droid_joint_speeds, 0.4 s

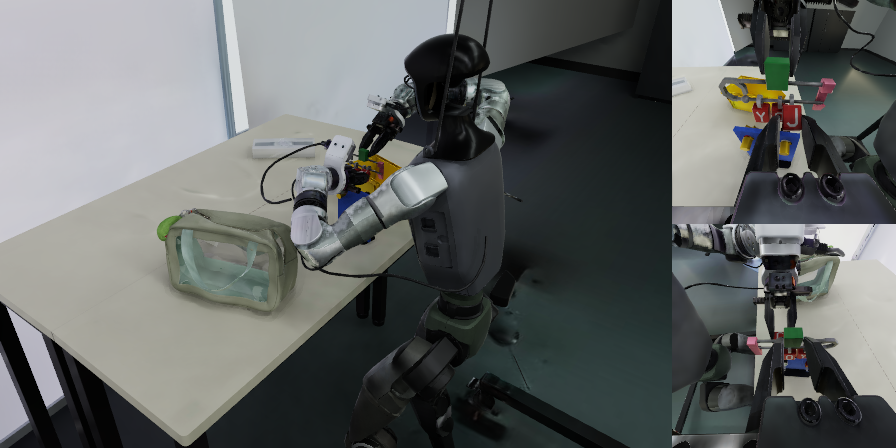R joints -64 -91 45 -22 75 22 53, 237 -67 215, 7 86 -50, 100 -8 0, 20. L joints -50 52 -34 -22 -55 32 -45, 224 -31 175, -7 -95 -30, -100 6 4, 20. Camera -434 949 760, 51 -69 -52, -80 -60 0

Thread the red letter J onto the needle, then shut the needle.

[0.00, 0.00, 0.00, 0.00, 0.00, 0.00, 0.00, 0.91, 0.00, 0.00, -0.01, 0.01, 0.02, -0.02, -0.02, 0.92]
